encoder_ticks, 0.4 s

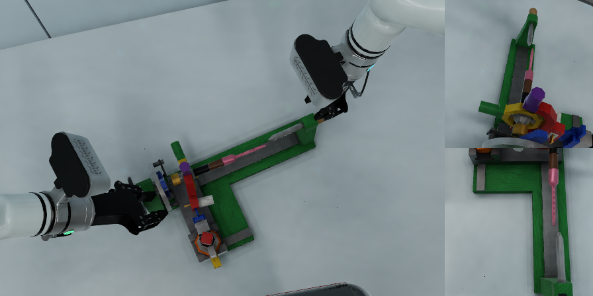R joints 65 75 -142 -56 -77 -72 -256, 385 -192 176, -6 20 -98, 99 15 -3, 28. L joints -25 -77 116 88 81 63 -129, 289 117 175, 1 -64 -77, -93 -29 23, 32. Camera 112 49 1063, 26 -7 -96, -26 -97 0
2791,2903,431,1412,1167,1226,-859,28,1769,1168,3370,3046,2964,2767,582,32

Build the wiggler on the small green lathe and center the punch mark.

2771,2879,486,1438,1237,1187,-925,28,1755,1201,3354,2954,2919,2814,738,33
